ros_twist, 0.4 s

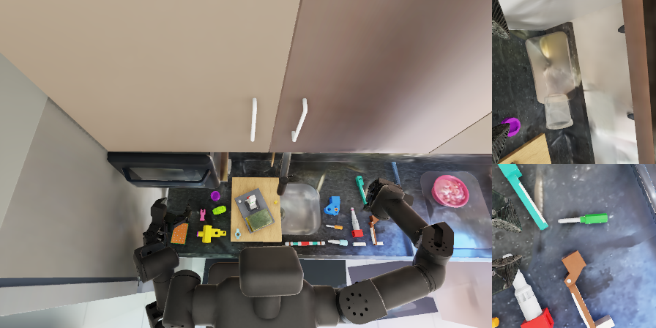R 396 -541 81, -3 -9 -100, -92 39 0, 31. L 380 338 226, 80 -19 -56, -25 -97 -2, 95. Camera 77 58 1347, 39 -1 -92, 0 -100 1

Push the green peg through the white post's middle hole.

right_twist: {linear: {x: -0.003, y: -0.234, z: -0.029}, angular: {x: -0.12, y: 0.04, z: 0.18}}
right_gripper: {position: 0.029}
left_twist: {linear: {x: 0.000, y: 0.000, z: 0.000}, angular: {x: 0.00, y: 0.00, z: 0.00}}
left_gripper: {position: 0.095}
